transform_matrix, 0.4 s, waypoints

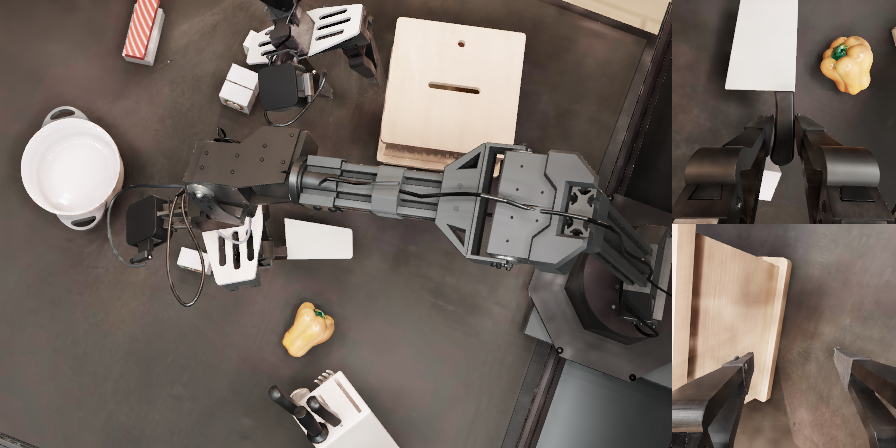R -111 88 50, 17 61 -78, 38 -77 -52, 59. L 116 67 80, 17 24 -95, 86 44 27, 15. Camera 234 202 1303, -14 -6 -99, -36 93 0
right matrix: 0.911 0.376 0.171 -0.111 0.202 -0.768 0.608 0.088 0.360 -0.519 -0.775 0.050; gripper: 0.059
left matrix: -0.486 0.856 0.175 0.116 0.864 0.442 0.240 0.067 0.128 0.268 -0.955 0.080; gripper: 0.015

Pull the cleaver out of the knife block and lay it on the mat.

right matrix: 0.910 0.376 0.172 -0.111 0.203 -0.768 0.608 0.088 0.361 -0.519 -0.775 0.050
left matrix: -0.488 0.870 0.070 0.108 0.848 0.454 0.274 0.059 0.207 0.193 -0.959 0.034; gripper: 0.000
